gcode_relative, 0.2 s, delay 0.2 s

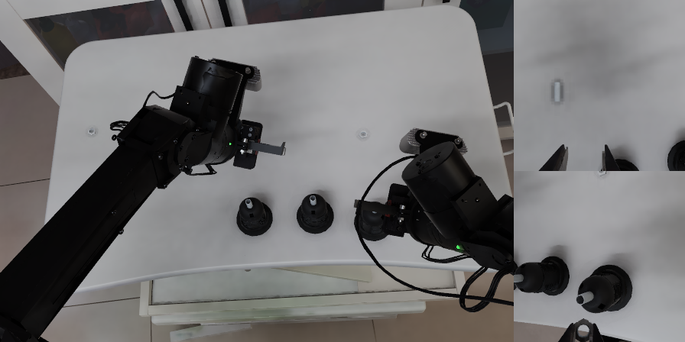R 273 -55 106, 42 37 -83, -2 -91 -42, 11. L 373 159 117, 46 -10 -88, -23 -97 -1, 26. Camera 0 11 849, 40 14 -90, 5 -99 -13

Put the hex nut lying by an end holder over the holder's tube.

T1 G91 G1 X-0.1 Y0.4 Z0.0 A0.0 B0.0 C0.0 S0.0
T2 G91 G1 X0.0 Y0.0 Z0.0 A0.0 B0.0 C0.0 S26.4
